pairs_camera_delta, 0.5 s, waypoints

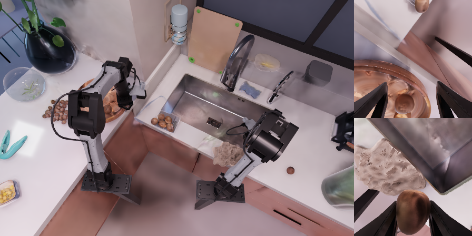R 364 128 1037, -12 46 88, 94 -23 25, 41. L -244 -76 1004, -2 47 88, 20 87 -45, 62. Camera 1094, 2 -46 -89

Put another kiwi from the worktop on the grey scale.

R: position x=-122 y=-71 z=+16 rotation rx=+2.5 ry=+6.2 rz=+10.9 grip=-3 | L: position x=-108 y=+1 z=-8 rotation rx=+1.1 ry=+1.3 rz=+2.9 grip=+1
